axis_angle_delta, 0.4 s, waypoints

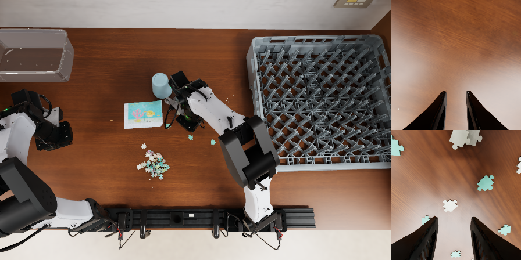R 329 -47 36, 0 0 -100, 75 -66 0, 37. L 246 378 71, 0 1 -100, 35 -94 -1, 23. Camera 32 -45 885, 30 -1 -95, 0 -100 1

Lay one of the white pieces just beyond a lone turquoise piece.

right position: 0.0 0.8 -0.4; rotation: 0.27 -0.96 0.09 0.7; gripper: 3.6
left position: 0.0 0.0 0.0; rotation: -0.70 -0.30 0.65 0.3; gripper: 2.3
